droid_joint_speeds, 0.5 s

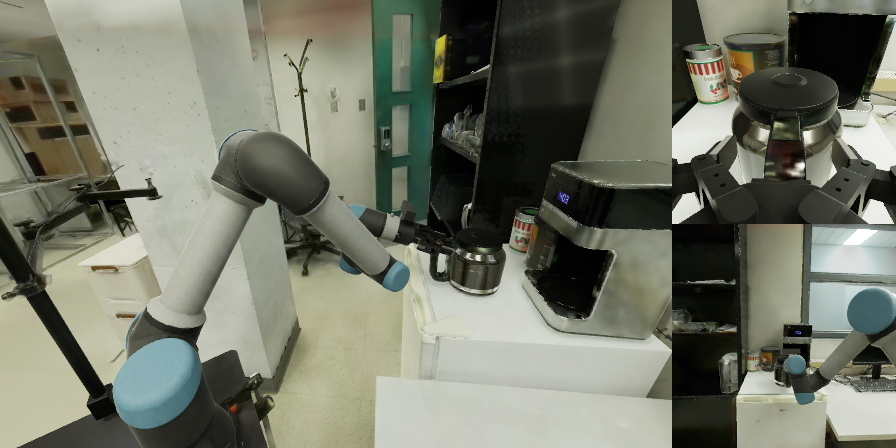R joints -174 -52 104 -207 -128 16, 721 58 138, 77 -54 -34, -57 -82 0, 85. Camera 132 -419 527, 41 82 -39, 88 -47 -8

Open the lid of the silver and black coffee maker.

[-0.01, -0.14, -0.04, 0.17, 0.01, -0.01, 0.00]
